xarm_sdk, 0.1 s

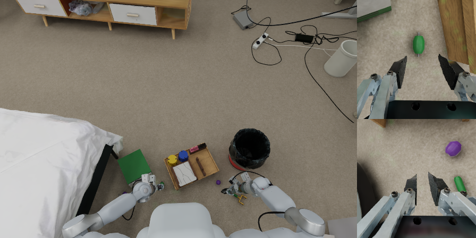R 322 -287 97, 7 61 -79, 50 -71 -50, 21. L 367 136 84, 27 -24 -93, 6 -96 27, 55. Camera 46 -5 1562, 50 0 -87, -3 -100 -1
right.set_servo_cartesian([322.2, -287.1, 96.9, -147.6, -20.8, 22.8])
right.set_gripper_position(180)
left.set_servo_cartesian([367.5, 135.7, 84.4, 163.8, -14.3, 7.9])
left.set_gripper_position(466)

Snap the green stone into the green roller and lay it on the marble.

right.set_servo_cartesian([318.1, -309.7, 93.5, -155.5, -19.1, 31.0])
right.set_gripper_position(187)
left.set_servo_cartesian([373.2, 139.9, 74.7, 164.5, -14.3, 7.4])
left.set_gripper_position(468)
